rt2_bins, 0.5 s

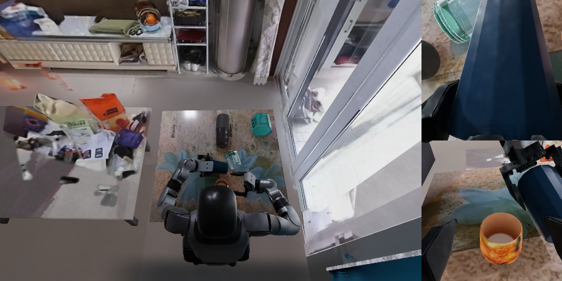R 224 -70 108, 16 96 -24, 99 -16 -1, 81. L 327 27 58, 27 -67 -69, -91 5 -40, 75. Camera -183 18 1182, 51 1 -86, 2 -100 0

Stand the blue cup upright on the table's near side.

0 128 128 128 128 128 128 1 128 127 127 127 128 128 150
